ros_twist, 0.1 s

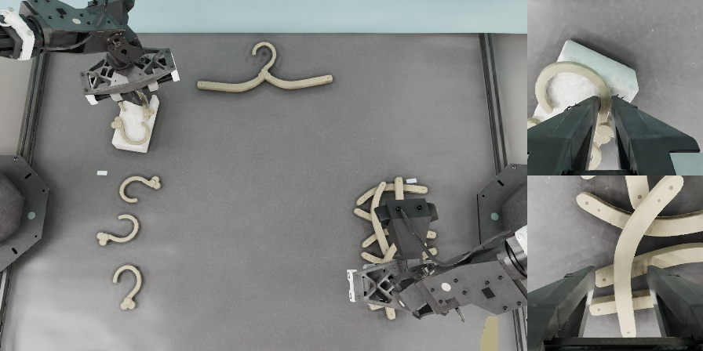R -98 -208 29, 12 6 -99, 9 -99 -5, 35. L 213 217 42, -1 0 -100, 33 -94 0, 7. Camera -154 -12 818, 28 1 -96, 2 -100 0

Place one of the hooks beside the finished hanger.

right_twist: {linear: {x: 0.000, y: 0.000, z: 0.000}, angular: {x: 0.00, y: 0.00, z: 0.00}}
right_gripper: {position: 0.034}
left_twist: {linear: {x: 0.000, y: 0.000, z: 0.000}, angular: {x: 0.00, y: 0.00, z: 0.00}}
left_gripper: {position: 0.000}
